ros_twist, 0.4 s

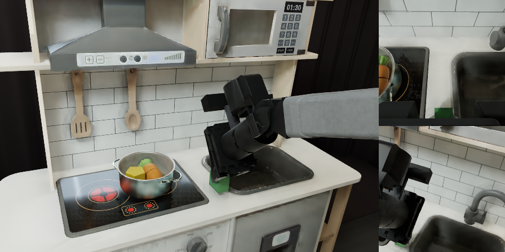R 380 17 35, 73 0 -68, 0 -100 0, 22. Camera -114 342 402, 82 -41 -39, -43 -90 6

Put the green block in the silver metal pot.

twist: {linear: {x: 0.037, y: 0.058, z: 0.070}, angular: {x: 0.00, y: -0.06, z: -0.01}}
gripper: {position: 0.000}
